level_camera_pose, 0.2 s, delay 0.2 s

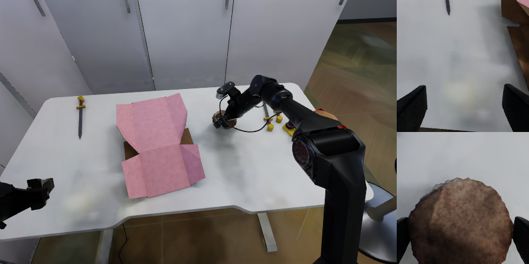R 100 543 540, -36 87 33, 69 1 72, 93. L -349 391 187, -14 70 70, 98 1 19, 70. Camera 607, 0 76 65, 100 0 0
R525636385464587533569501572093 L413598297486570570598501519070

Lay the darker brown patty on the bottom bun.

R556620386480588544592501540089
